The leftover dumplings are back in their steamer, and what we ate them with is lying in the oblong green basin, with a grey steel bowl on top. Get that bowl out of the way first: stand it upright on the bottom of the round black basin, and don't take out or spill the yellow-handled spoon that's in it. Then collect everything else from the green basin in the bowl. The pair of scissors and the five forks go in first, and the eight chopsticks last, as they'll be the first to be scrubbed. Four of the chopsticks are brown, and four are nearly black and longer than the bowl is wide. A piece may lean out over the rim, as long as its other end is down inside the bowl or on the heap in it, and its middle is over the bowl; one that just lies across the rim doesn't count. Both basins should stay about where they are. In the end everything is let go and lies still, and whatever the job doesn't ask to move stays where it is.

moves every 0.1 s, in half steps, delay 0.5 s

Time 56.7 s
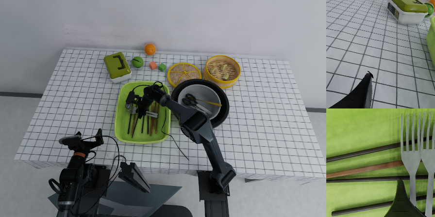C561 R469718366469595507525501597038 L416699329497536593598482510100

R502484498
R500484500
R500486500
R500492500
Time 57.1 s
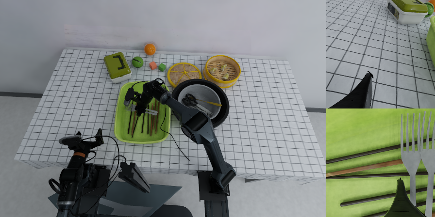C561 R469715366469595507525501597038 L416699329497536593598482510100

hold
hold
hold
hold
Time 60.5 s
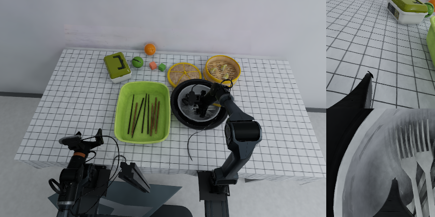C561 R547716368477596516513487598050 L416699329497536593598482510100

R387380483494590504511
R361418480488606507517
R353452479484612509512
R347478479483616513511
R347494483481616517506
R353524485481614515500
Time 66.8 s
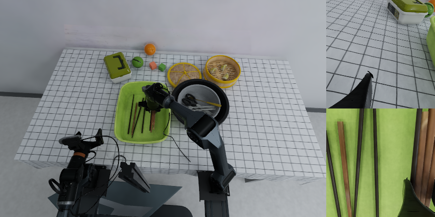C561 R492710362498599511600503491024 L416699329497536593598482510100

R680490540510566492490
R682506538508566490490
R682514538505564488490
R651558529497554486490
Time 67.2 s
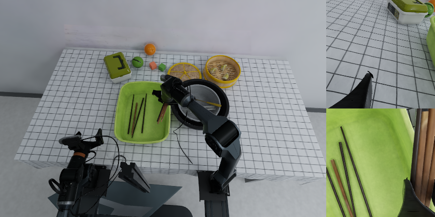C561 R514692367500597526591511459024 L416699329497536593598482510100

R619600523487542487490
R569618515482524491490
R534620508480510493490
R512578505488502497490
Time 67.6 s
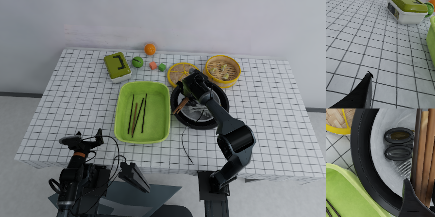C561 R543691372515595527570509429024 L416699329497536593598482510100

R506542504494500498490
R506520504498500498515
R506516504500502498515
R506516504498500498512
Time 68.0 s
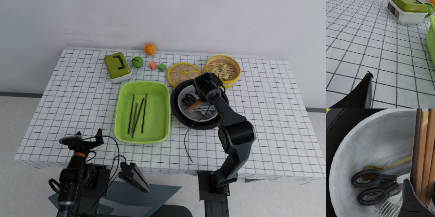C561 R557706374524596515556499417024 L416699329497536593598482510100

R506516502
R506514502
R506508500
R504506500
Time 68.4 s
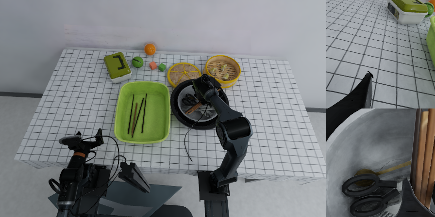C561 R557708375524596514556498417037 L416699329497536593598482510100

hold
hold
hold
hold
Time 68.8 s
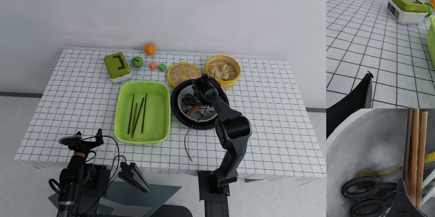C561 R558710375524596513556497417037 L416699329497536593598482510100

hold
R456480492504486500500
R411460484506472500500
R365438474510458500505
R338424467512450501505
R328428466514450501531
R326440464514452503529
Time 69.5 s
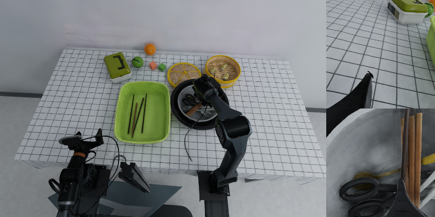C561 R558710375525596513557497418037 L416699329497536593598482510100

R322460462514458505537
R322476462512462505523
R322502462508462504512
R324518462506462500500
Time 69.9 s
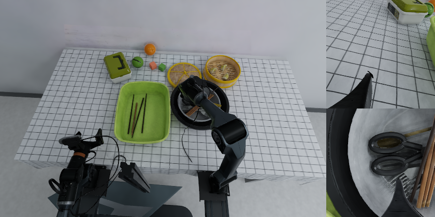C561 R529701371518595526578503438061 L416699329497536593598482510100

R330544464500458496500
R336564463496454490500
R362572466493456486500
R382570467491460486500
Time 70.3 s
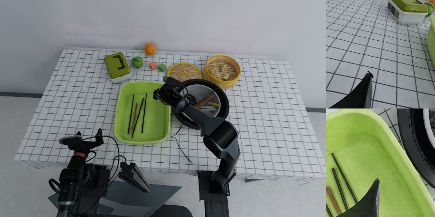C561 R503698366508593535589509456090 L416699329497536593598482510100

R429540475494476492500
R465512484496488496500
R487494489
R496488494
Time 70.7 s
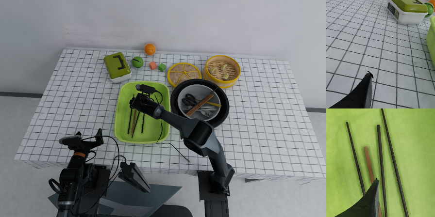C561 R476709362503593537598505479091 L416699329497536593598482510100

R496490492
R496492492
R498494494
R498496496
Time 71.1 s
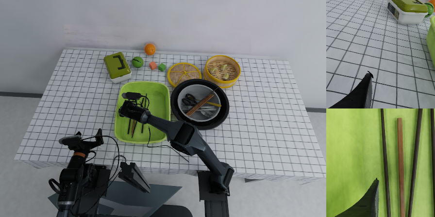C561 R467715359504594535599500489091 L416699329497536593598482510100

hold
hold
hold
hold
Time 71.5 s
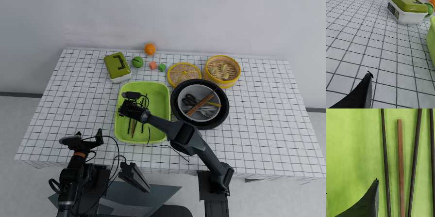C561 R467714359504594534599500489091 L416699329497536593598482510100

R503530516498498498500
R503562532
R503580528
R503582526
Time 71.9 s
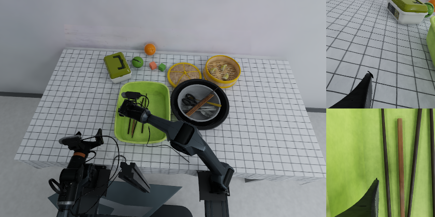C561 R467714359504594534599500489091 L416699329497536593598482510100

R501556514
R500530510
R500512508
R504510506
R504508506
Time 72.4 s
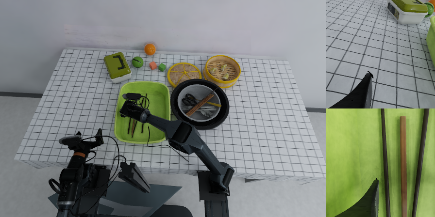C561 R467725361505595532600498491091 L416699329497536593598482510100

R504506506
R504506506500502498460
R504506506500502498460
R504506506500502498460
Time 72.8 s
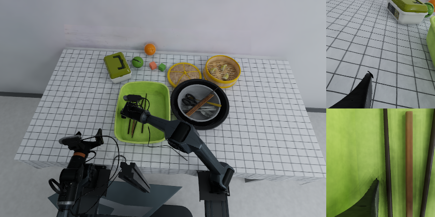C561 R467726362504595532600499491091 L416699329497536593598482510100

R504506504500502500460
R506506504500502498460
R504506504500502498470
R504506502500502498477
R504504502500502500478
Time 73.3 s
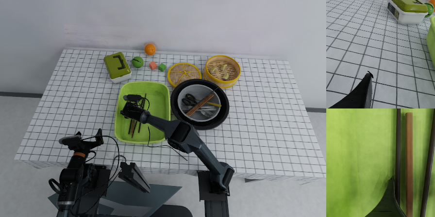C561 R467726362504594533600499491038 L416699329497536593598482510100

R504504502500500500478
R504484502
R502464502502500502490
R502434502
